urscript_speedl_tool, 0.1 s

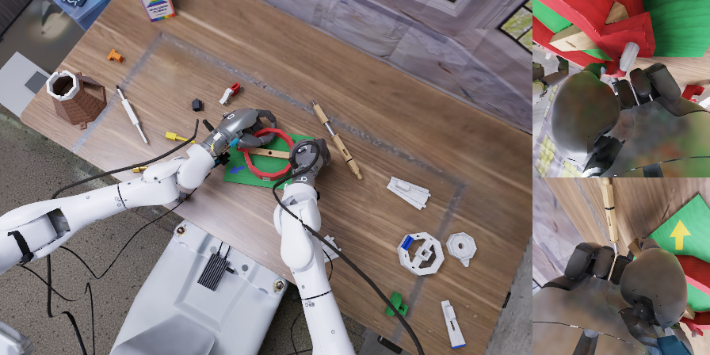R 126 909 261, 41 91 9, -17 17 -97, 17, tips -33 -154 234, -35 -185 239, -13 -152 139, 9 -147 136, 26 -157 126. L 24 905 345, 77 64 0, 1 -1 100, 7, tips -31 151 232, -32 166 233, -12 143 142, 9 141 144, 23 151 131. Camera 956, 0 97 23, 100 0 0

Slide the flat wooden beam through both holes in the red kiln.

speedl(in_tool([0.027, -0.004, 0.003, 0.00, 0.05, 0.06]), a=5) # right
rq_move(255) # right
set_thumb([0.000, 0.000, 0.000]) # right
set_index([0.000, 0.000, 0.000]) # right
set_middle([0.000, 0.000, 0.000]) # right
set_ring([0.000, 0.000, 0.000]) # right
set_little([0.000, 0.000, 0.000]) # right
speedl(in_tool([0.000, 0.000, 0.000, 0.00, 0.00, 0.00]), a=5) # left
rq_move(255) # left
set_thumb([0.000, 0.000, 0.000]) # left
set_index([0.000, 0.000, 0.000]) # left
set_middle([0.000, 0.000, 0.000]) # left
set_ring([0.000, 0.000, 0.000]) # left
set_little([0.000, 0.000, 0.000]) # left
